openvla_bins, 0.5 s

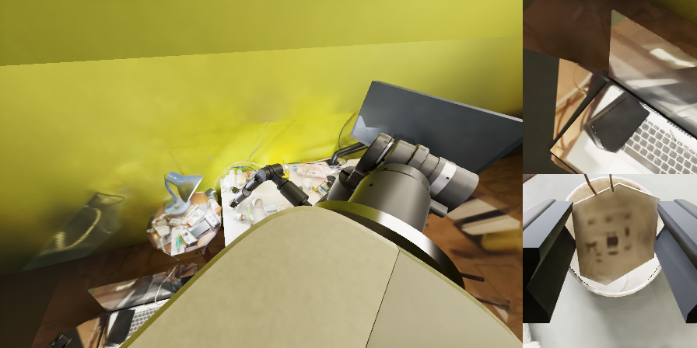R -153 155 988, -48 45 75, 40 -66 64, 36. L -677 545 552, -56 12 82, 66 -53 53, 78. Base. Head -49 46. Camera 876, 0 -70 -72

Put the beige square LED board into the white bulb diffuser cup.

128 128 128 128 128 128 170 128 128 128 128 128 128 255 128 128 128 128 128
